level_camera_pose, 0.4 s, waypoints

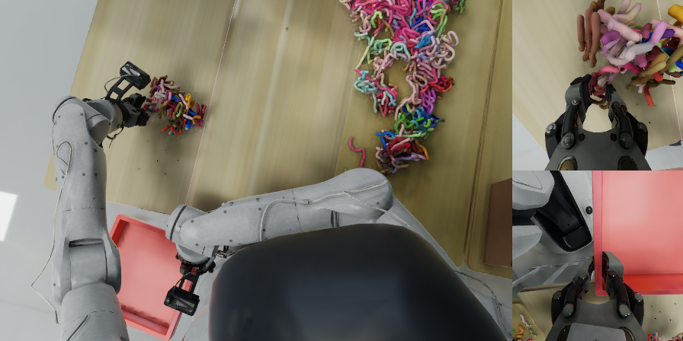R -150 953 -91, -14 91 -39, -94 1 35, 13. L -300 978 326, 28 87 41, 82 0 -57, 23. Camera 1025, 0 99 16, 100 0 0
R463738227486591461406501535013 L425744332528587541582500443023

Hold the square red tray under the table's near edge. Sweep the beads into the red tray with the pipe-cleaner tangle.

R463766228485591461406500535000 L423750323529587541581501441000
